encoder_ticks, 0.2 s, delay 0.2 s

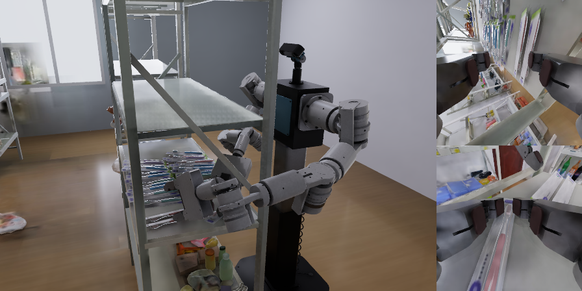R joints 138 -107 5 88 2 -68 -126, 513 263 22, 60 60 -53, 71 -70 0, 25. L joints 10 59 -18 -22 48 -88 0, 682 271 107, 16 -83 -53, -11 52 -85, 101. Camera 892 1350 733, -32 -88 -34, -94 34 0
3621,830,2104,3046,2072,1278,618,25,2162,2716,1838,1800,2593,1044,2048,101

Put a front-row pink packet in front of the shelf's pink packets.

3652,841,2090,3082,2070,1254,659,42,2162,2714,1838,1799,2594,1047,2045,101
